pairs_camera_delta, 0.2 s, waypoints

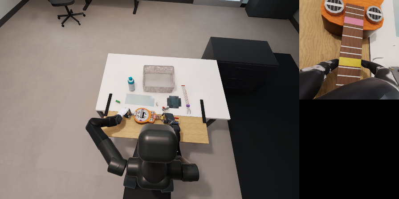R 115 172 1340, -59 24 77, 6 -94 34, 33, tips -17 91 168, -16 148 178, -33 104 137, -39 104 115, -53 104 115. L -185 142 1380, 69 44 57, 14 -86 50, 15, tips 42 112 146, 41 157 144, 50 116 106, 63 116 91, 86 113 82. Camera 1286, 2 -52 -86

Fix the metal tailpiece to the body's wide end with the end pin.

R: position x=+0 y=+0 z=+0 rotation rx=-0.3 ry=-0.2 rz=-0.2 grip=-15 thumb thumb_x=+0 thumb_y=-1 thumb_z=+0 index index_x=+0 index_y=+1 index_z=+0 | L: position x=+2 y=+0 z=+0 rotation rx=+0.2 ry=+0.6 rz=-0.2 grip=-14 thumb thumb_x=+0 thumb_y=-1 thumb_z=+0 index index_x=+0 index_y=+0 index_z=+0 little little_x=+0 little_y=+0 little_z=+0
